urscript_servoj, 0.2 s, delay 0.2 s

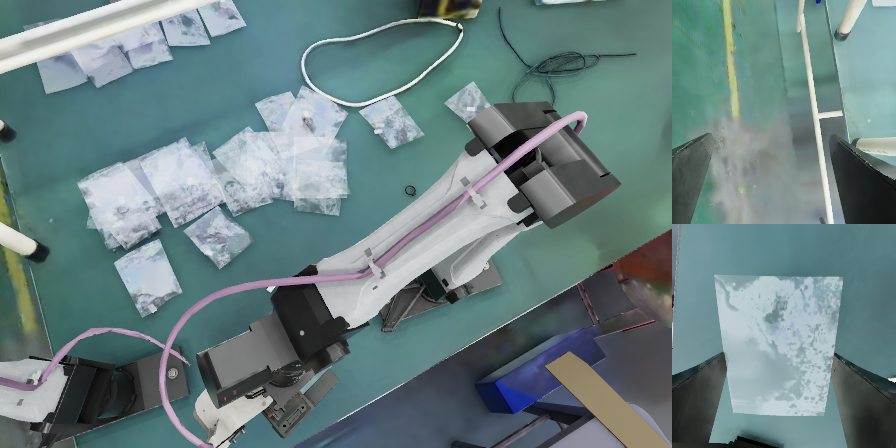R joints 99 82 47 -36 -6 -15, -53 2 55, -16 31 -94, 90 43 0, 78. L joints 60 94 106 -64 46 44, 276 534 320, 84 2 -54, 1 -100 -2, 87. Camera -113 -37 709, 36 -14 -92, -33 -94 1
servoj([1.7362, 1.4332, 0.8240, -0.6212, -0.1010, -0.2600]) # right
rq_move(26) # right
servoj([1.0547, 1.6362, 1.8566, -1.1233, 0.8077, 0.7629]) # left
rq_move(0) # left

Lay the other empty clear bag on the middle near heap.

servoj([1.5231, 1.3303, 0.8639, -0.7341, -0.0651, -0.1454]) # right
rq_move(44) # right
